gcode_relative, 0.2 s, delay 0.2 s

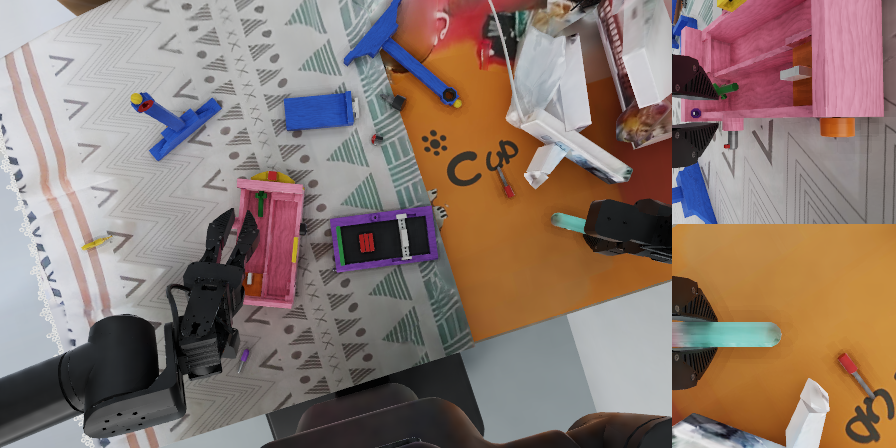R 118 -488 47, 0 0 -100, 84 -54 0, 23. L 321 93 64, 63 -30 -72, 43 90 -1, 22. Camera 271 -55 808, -1 -1 -100, -31 -95 1

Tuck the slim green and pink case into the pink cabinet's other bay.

T1 G91 G1 X0.0 Y0.0 Z0.0 A0.0 B0.0 C0.0 S0.0
T2 G91 G1 X0.0 Y0.0 Z0.0 A0.0 B0.0 C0.0 S23.3
